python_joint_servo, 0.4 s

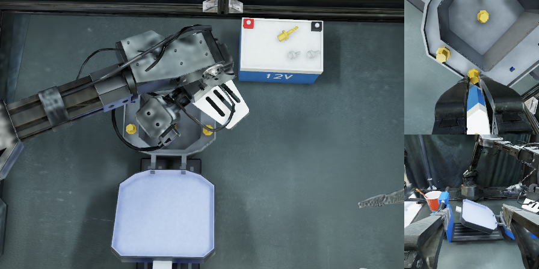R joints -1 -56 68 1 -15 -1, -1 -170 308, 1 100 4, 100 -1 1, 69. L joints 26 30 -20 0 79 162, 220 16 104, 0 0 -100, 73 68 0, 11. Camera 9 18 883, 19 1 -98, 2 -100 -1
right.servo_j([-0.021, -0.978, 1.188, 0.018, -0.266, -0.015])
right.gripper.move(0.069)
left.servo_j([0.458, 0.530, -0.350, -0.002, 1.380, 2.832])
left.gripper.move(0.011)

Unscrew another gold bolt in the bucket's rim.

left.servo_j([0.451, 0.543, -0.379, -0.012, 1.385, 1.622])
left.gripper.move(0.000)
